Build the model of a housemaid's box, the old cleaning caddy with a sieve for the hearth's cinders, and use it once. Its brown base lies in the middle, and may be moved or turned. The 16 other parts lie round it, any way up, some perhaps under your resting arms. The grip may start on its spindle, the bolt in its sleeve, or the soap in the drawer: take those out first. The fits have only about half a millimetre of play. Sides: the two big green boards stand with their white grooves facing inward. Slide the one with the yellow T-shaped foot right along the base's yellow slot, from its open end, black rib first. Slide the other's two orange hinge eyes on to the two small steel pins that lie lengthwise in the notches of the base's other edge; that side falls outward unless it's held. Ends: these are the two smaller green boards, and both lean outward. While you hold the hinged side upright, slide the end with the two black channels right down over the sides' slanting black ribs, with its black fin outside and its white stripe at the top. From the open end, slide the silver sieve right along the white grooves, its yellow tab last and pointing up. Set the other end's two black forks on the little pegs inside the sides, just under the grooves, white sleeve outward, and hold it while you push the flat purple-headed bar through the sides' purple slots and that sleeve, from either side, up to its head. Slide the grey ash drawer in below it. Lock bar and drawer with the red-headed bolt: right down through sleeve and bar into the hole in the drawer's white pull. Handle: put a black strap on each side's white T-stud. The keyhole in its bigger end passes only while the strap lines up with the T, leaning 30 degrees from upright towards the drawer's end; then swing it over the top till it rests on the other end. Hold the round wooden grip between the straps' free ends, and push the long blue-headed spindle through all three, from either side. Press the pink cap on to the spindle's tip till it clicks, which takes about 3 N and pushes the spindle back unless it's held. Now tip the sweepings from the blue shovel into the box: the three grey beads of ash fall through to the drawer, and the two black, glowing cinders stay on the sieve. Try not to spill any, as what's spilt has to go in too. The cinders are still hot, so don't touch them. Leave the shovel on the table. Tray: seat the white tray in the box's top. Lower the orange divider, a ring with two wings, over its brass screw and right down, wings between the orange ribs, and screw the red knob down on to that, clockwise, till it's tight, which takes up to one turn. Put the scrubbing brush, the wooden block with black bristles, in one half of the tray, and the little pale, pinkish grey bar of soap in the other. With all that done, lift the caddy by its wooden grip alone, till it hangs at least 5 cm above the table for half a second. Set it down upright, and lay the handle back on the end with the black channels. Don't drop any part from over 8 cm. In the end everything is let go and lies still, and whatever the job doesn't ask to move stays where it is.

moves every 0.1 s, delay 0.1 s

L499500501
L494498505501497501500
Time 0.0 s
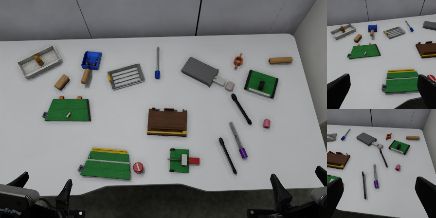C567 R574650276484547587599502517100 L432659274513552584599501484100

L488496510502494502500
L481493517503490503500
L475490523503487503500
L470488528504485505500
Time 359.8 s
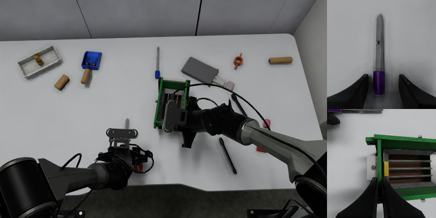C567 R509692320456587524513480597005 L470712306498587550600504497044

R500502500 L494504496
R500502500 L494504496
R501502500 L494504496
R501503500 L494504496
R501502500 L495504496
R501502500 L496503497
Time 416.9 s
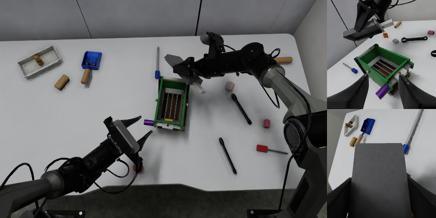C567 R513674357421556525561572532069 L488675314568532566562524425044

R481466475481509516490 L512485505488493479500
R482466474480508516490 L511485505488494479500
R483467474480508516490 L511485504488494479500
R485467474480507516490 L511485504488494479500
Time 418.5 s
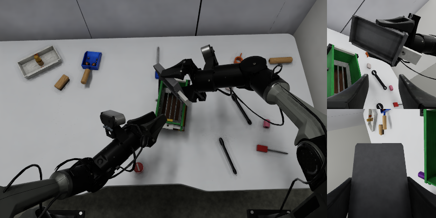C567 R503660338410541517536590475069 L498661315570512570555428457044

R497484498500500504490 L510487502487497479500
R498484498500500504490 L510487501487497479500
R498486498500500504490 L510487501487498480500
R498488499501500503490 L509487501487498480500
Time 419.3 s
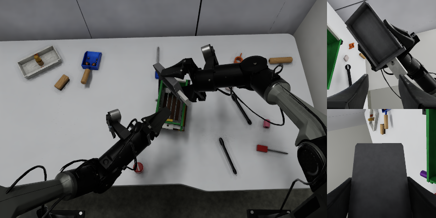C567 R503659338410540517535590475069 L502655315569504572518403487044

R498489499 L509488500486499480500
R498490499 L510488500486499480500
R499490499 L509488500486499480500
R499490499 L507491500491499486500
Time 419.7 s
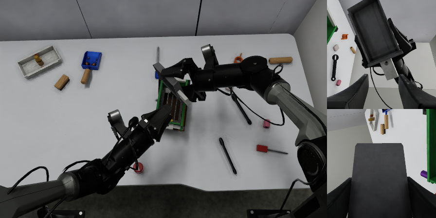C567 R503659338410540517535590475069 L504652315568500573497400504044

R498490499 L507491500492499487500
R498490498 L507490499491500486500
R498490499 L507491499493500487500
R498490499 L507491499492500486500
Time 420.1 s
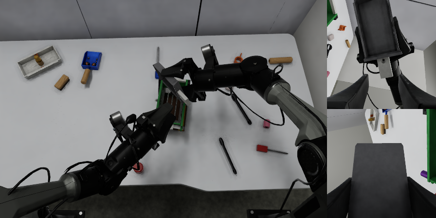C567 R503659338410540517535590475069 L505650314568499574482403515044

R499490499 L508490499491500485500
R499490499 L507491500492500487500
R499490499 L505493501495499492500
R498490499 L504495501499499496500
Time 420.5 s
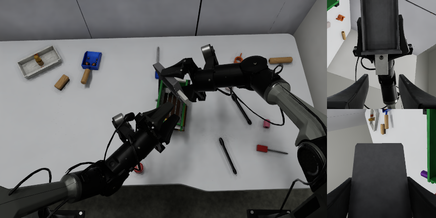C567 R503659338410540517535590475069 L507648314567497574469408524044

R498490499 L504496501
R499491499 L504497500
R499492499 L504497501
R499493499 L504497501
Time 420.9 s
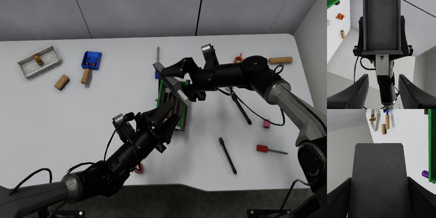C567 R502658338410539517534590475069 L507648314567497574467409525044

R499493499 L503497501
R499493499 L503496501
R499493499 L503496501
R499493499 L503497501
R499493499 L503496501
R499494499 L503496501
R499496500 L503497501
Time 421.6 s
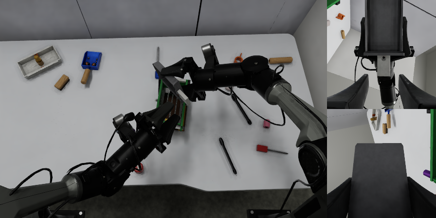C567 R502657338409538517533591475069 L507648314567497574467409525044

R500498500 L503497501
L503496501
L503496501
L503496501
L503497501
L509496508
L513496513
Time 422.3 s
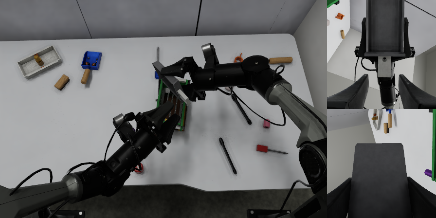C567 R502657338409538517533591475068 L507648314567496574467409525044

L514497515
L513498514500501500500
L511500511
L510501509
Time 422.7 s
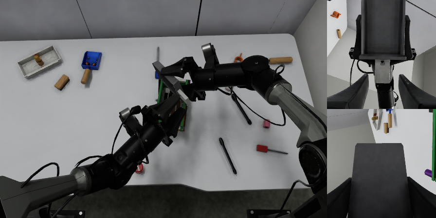C567 R502657338409538517533591475068 L511647318566495575465410525044

L509501508
L509500508
L509500508
L508500508
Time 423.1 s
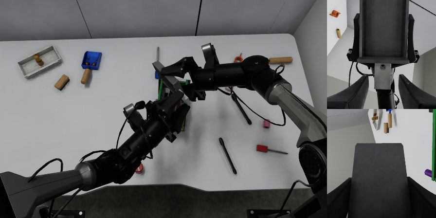C567 R502657338409538517533591475068 L513647321567495574465410526044

L506501505
L504501503
L503501502
L503501501
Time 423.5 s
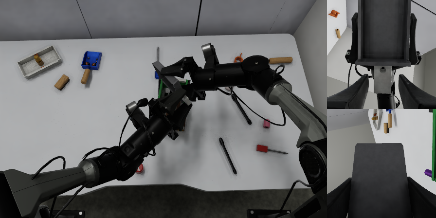C567 R502656338409538517533591475068 L514647322567496574465410526044

L502501501
L502500501
L502500501
L502501501
L502500501
L502500501
L502500501
L502500501
L502500501
L502500501
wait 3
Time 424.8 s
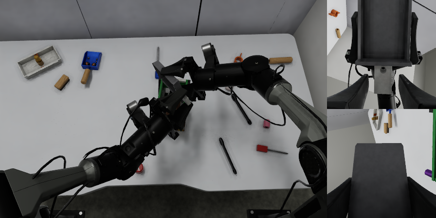C567 R502656338409538517533591475068 L515647322567496574466410526044

hold
L500501500501500501460
L500501500501500501460
L500500500501500501471
L500500500500500500477
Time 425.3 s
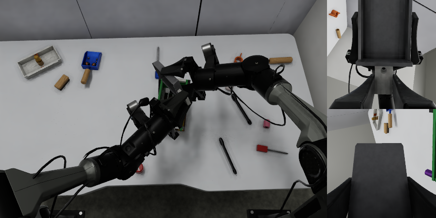C567 R502656338409538517533591475068 L515647322567496574466409526024

L500500500500500500477
L500500500500500500477
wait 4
R499500500500500500514
R500500500500500500514
R500500500500500500512
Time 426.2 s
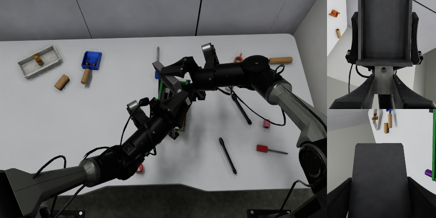C567 R502656338409538517533591475075 L515647322567496574466409526024

hold
L500498500
L500498500
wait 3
R507499499
R514497498
R516496497
R514498497
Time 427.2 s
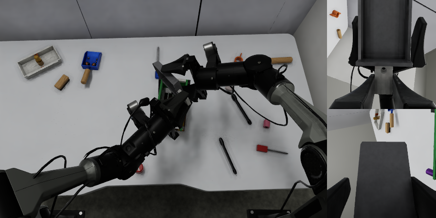C567 R504655338409537517532592476081 L515647322567496574467409526024

R512499496
R511500496
R511501496
R510501496
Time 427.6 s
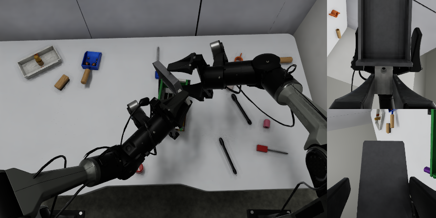C567 R507653337408536518532592477081 L515647322567496574466409525024

R510501496
R510501496
R509502496
R506504497
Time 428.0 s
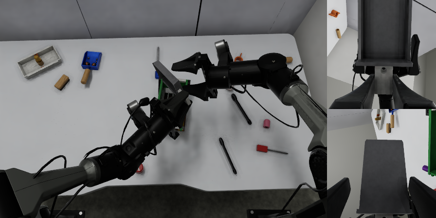C567 R510652337408536518532592477081 L515647322567496574466409525024

R503505497
R502505498
R502505498
R502505498
R502505498
R502505498
R502505498
R502504498
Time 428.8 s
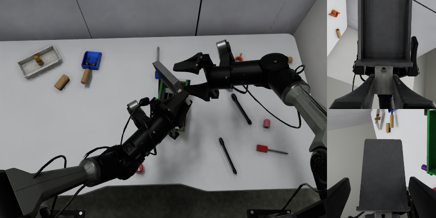C567 R511652337409537517532592477081 L515647322567496574466409525024

R501502499
hold
hold
hold
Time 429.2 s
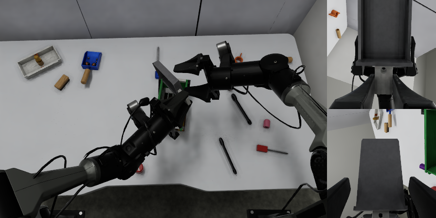C567 R511653336409537517533591476081 L515647322567496574466409525024

L491480498501497501490
L483461496502493503490
L477446490502493503490
L477440484501496502490
L485446472499503502490
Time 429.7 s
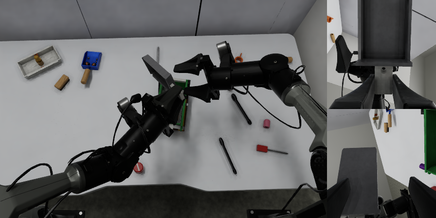C567 R511653336409537517533591475081 L509636321562496578467408522024

L492452462498510503490
L506471457498516506490
L516486457499519509490
L525503461500520512490
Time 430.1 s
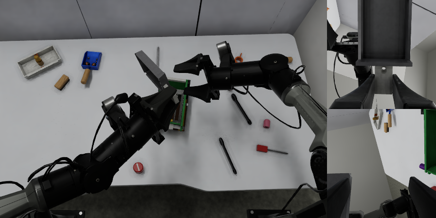C567 R511653336409537517533591475081 L507622310569500572472408526024

L530512464500520513490
L529518467500519514490
L528523468501519515490
L525528468501518517490
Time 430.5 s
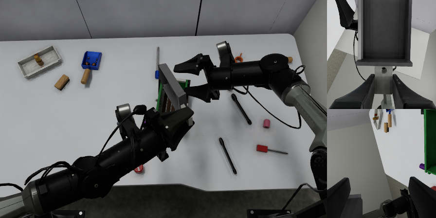C567 R511653336409537517533591475081 L515626299582511557491406532024

L523529468501518517490
L519530469501517517490
L517531470502517517490
L513532471502516518490
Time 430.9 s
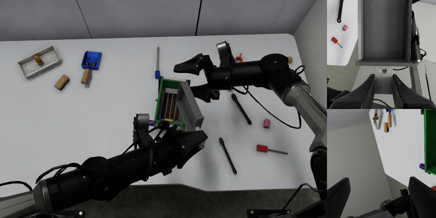C567 R511653336409537517533591475081 L522637290587527541514406533024

L510532471502516518490
L506533472502515519490
L504533474502514519490
L500533476502513519490
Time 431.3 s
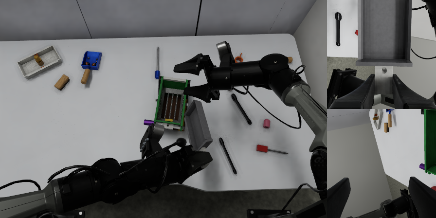C567 R511653336409537517533591476081 L524648282585545527538411527024

L497533478502513520490
L494533479502512520490
L492533481502512520490
L489532483502511520490
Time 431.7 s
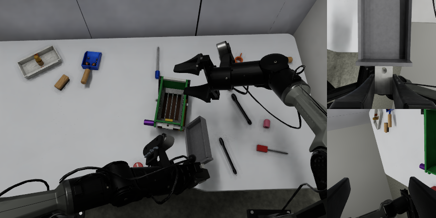C567 R511653336409537517533591476081 L523660275577562517559422519024

L487531485503510521490
L484530488504510521490
L482529490504509521490
L480527493505508522490
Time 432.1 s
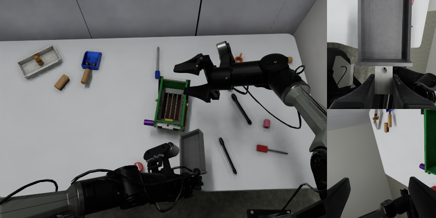C567 R511653336409537517533591476081 L518670270562578511577437510024

L479525494505508522490
L477523497506507522490
L475522499507506522490
L474519502508506522490
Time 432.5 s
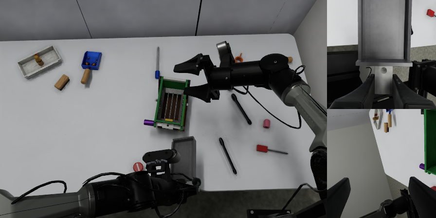C567 R511653336409537517533591476081 L511679269543590511590457500024

L474517504508505522490
L474515508509504522490
L473514510510503521490
L476522513510503520490
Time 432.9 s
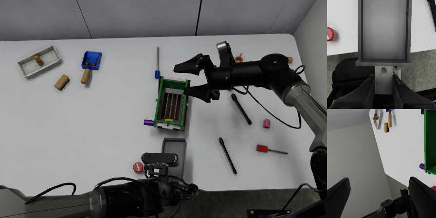C567 R511653336409537517533591476081 L503685270522596517597479491024

L478530515509502518490
L484525511507502514490
L488531509504500509490
L492535509502500505490
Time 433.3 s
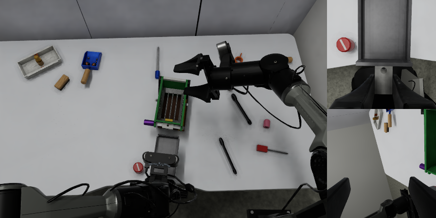C567 R511653336409537517533591476081 L498692274507597524599496487024

L495537508
L496534510
L497528512
L497523512
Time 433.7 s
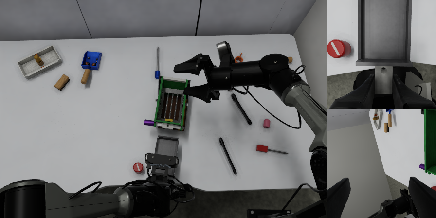C567 R511653336409537517533591476081 L498703276505597525599498486024

L496517512
L496513512
L496510511
L496507509
